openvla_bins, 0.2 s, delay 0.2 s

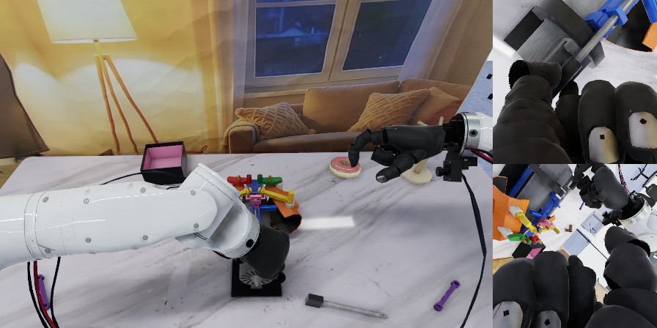R 224 12 525, -67 74 -2, 50 43 -75, 42, tips -62 -105 192, -51 -158 205, -50 -116 104, -25 -109 113, -14 -106 108. L 25 195 584, -19 52 84, 98 11 15, 10, tips -14 126 204, -5 133 199, -23 116 122, -2 109 119, 11 106 111. Camera 703, -2 -71 -70

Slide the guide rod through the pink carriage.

128 128 128 128 128 128 121 128 128 128 128 128 128 128 128 128 128 128 128 128 128 128 128 126 130 128 128 128 0 128 128 128 128 128 128 128 128 128 128 128 128 128 128 128
